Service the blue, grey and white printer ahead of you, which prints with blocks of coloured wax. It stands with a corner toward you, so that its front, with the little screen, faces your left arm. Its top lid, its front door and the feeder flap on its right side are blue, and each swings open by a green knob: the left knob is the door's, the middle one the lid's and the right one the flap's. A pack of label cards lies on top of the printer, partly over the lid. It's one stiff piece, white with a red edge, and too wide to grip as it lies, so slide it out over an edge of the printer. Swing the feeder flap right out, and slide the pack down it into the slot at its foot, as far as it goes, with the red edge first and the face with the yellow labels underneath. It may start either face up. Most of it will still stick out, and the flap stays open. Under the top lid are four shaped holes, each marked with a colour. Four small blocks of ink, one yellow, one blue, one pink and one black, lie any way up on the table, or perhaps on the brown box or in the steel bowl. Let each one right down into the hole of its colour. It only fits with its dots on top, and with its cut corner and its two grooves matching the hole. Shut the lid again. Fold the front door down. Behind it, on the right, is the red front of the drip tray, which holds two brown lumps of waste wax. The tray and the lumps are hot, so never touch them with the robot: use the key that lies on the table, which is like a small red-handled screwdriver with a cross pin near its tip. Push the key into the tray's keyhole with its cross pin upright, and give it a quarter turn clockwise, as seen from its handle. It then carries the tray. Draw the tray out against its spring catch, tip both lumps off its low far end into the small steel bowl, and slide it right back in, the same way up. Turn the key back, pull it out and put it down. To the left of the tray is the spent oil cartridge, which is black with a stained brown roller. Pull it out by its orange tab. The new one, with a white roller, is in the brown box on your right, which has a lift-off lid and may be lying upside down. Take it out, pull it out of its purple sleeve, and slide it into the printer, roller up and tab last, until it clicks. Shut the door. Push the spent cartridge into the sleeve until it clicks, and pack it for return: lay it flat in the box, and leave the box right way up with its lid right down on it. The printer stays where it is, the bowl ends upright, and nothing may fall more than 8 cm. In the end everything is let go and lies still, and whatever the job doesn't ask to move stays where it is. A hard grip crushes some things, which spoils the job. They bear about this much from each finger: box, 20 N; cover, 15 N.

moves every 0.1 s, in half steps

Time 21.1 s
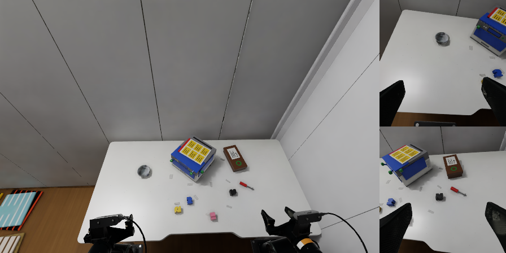C549 R584682301479550584598512516100 L432684293497562578599489513100

R483504512490488493460 L518492531498512499475
R467506527480476486460 L535484561496522500475
R444514542470460479460 L560484597494534499487
R430512553467452476470 L578484619495540496500
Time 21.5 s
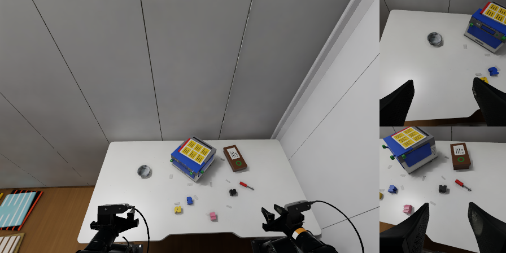C549 R579686305473564572595507529047 L438683303506566575600490501076

R421516562470448475483 L590492627496540494500
R416518569474448476495 L592498628496538494500
R408520580484450481500 L592500628498530495500
R404520589493452483500 L585502629500524496500
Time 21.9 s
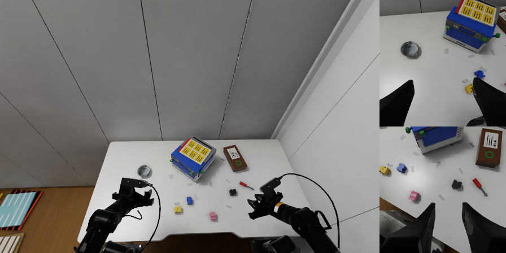C549 R565690316465579550584502554036 L452685323522570568597488481076

R394522602502456486500 L585504632499522497500
R387522612508458488500 L584508635497520496500
R379526617508466493500 L583514642498518499500
R379528617505472494500 L580518647497516501500
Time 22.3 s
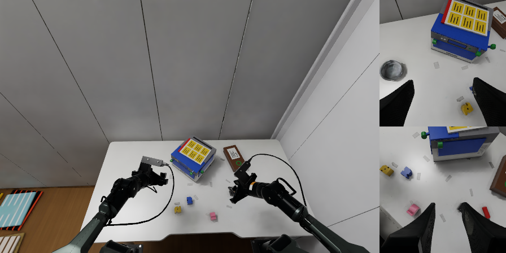C549 R547696333462583541569497572036 L465689345529574561595488470076

R379538615496480494500 L581526650497516501500
R381544614492486494500 L580530652497514501500
R393552599489490495500 L582536648500514500500
R404560585489492495500 L583540646502512501500
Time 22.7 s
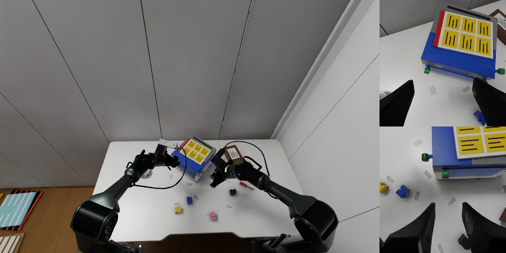C549 R528705351463587532563498578036 L478696370532576556592489462076

R428552563492494498500 L584542644504512500500
R445544545494496499500 L587542643505512498500
R468524525 L582542626506512496500
R482508514 L577542608504510495500
